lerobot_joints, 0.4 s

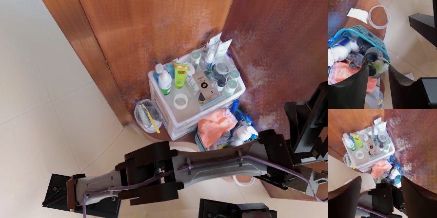R joints 12 74 139 -94 -1 -1, 191 -186 707, 85 20 -49, 23 -97 1, 59. L joints -71 133 118 -55 11 34, 152 -257 305, -8 -38 -92, -96 29 -4, 31. Camera 49 0 1028, 31 5 -95, 16 -99 0
{"right_j1.pos": 12.5, "right_j2.pos": 74.4, "right_j3.pos": 138.8, "right_j4.pos": -94.0, "right_j5.pos": -0.6, "right_j6.pos": -0.7, "right_grip.pos": 68, "left_j1.pos": -71.1, "left_j2.pos": 133.1, "left_j3.pos": 118.1, "left_j4.pos": -54.8, "left_j5.pos": 11.1, "left_j6.pos": 34.0, "left_grip.pos": 35}

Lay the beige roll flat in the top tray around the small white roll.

{"right_j1.pos": 12.3, "right_j2.pos": 75.3, "right_j3.pos": 137.7, "right_j4.pos": -93.0, "right_j5.pos": -0.8, "right_j6.pos": -0.2, "right_grip.pos": 69, "left_j1.pos": -75.1, "left_j2.pos": 151.0, "left_j3.pos": 132.1, "left_j4.pos": -49.0, "left_j5.pos": 9.8, "left_j6.pos": 27.4, "left_grip.pos": 35}
